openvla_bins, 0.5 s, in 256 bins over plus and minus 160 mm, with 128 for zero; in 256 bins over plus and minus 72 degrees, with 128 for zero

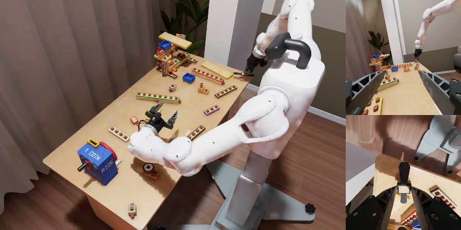R 455 -263 1650, -32 61 72, -22 69 -68, 30. L -19 -33 1277, 52 -66 55, 85 47 -24, 77. Camera 1036, 0 -70 -71

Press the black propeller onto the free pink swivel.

128 131 130 128 128 128 0 128 128 128 128 128 128 243
